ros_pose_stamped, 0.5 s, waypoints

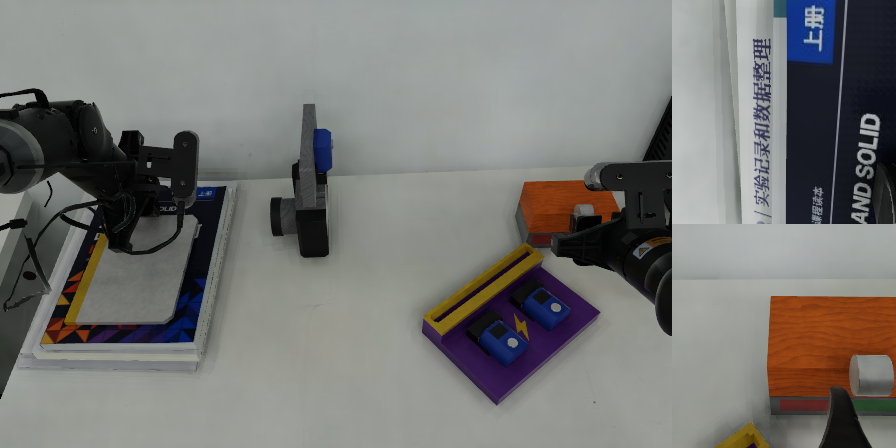R 444 -250 94, 86 0 -50, 0 -100 0, 40. L 508 289 69, 42 -2 -91, -91 2 -42, 0. Camera 6 29 581, 67 3 -74, 0 -100 -4
right_pose: {position: {x: 0.4442, y: -0.2495, z: 0.0936}, orientation: {x: 0.867, y: 0.000, z: 0.499, w: 0.003}}
right_gripper: {position: 0.0396}
left_pose: {position: {x: 0.5083, y: 0.2885, z: 0.0695}, orientation: {x: -0.683, y: 0.697, z: -0.158, w: 0.149}}
left_gripper: {position: 0.0000}

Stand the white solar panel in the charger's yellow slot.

right_pose: {position: {x: 0.4436, y: -0.2478, z: 0.0988}, orientation: {x: 0.866, y: 0.002, z: 0.501, w: 0.001}}
right_gripper: {position: 0.0405}
left_pose: {position: {x: 0.4571, y: 0.2885, z: 0.0657}, orientation: {x: -0.681, y: 0.702, z: -0.151, w: 0.144}}
